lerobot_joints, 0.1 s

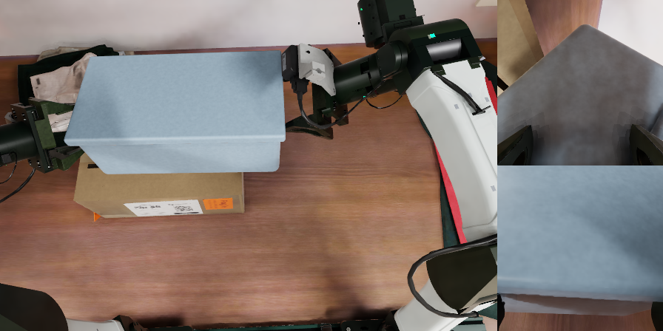R joints 11 107 113 -73 -49 -69, 376 -45 312, 10 80 -59, 99 -4 11, 85. L joints 29 97 91 -70 56 -51, 365 301 286, 54 -64 -54, 71 2 70, 66. Camera 71 20 798, 38 1 -93, -4 -100 -2
{"right_j1.pos": 10.9, "right_j2.pos": 107.4, "right_j3.pos": 113.0, "right_j4.pos": -73.0, "right_j5.pos": -49.2, "right_j6.pos": -69.2, "right_grip.pos": 100, "left_j1.pos": 29.4, "left_j2.pos": 96.7, "left_j3.pos": 91.2, "left_j4.pos": -70.2, "left_j5.pos": 56.2, "left_j6.pos": -51.1, "left_grip.pos": 77}

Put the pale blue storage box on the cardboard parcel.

{"right_j1.pos": 21.3, "right_j2.pos": 106.8, "right_j3.pos": 116.5, "right_j4.pos": -70.2, "right_j5.pos": -56.7, "right_j6.pos": -66.8, "right_grip.pos": 100, "left_j1.pos": 37.2, "left_j2.pos": 93.0, "left_j3.pos": 93.2, "left_j4.pos": -82.1, "left_j5.pos": 72.7, "left_j6.pos": -36.6, "left_grip.pos": 76}
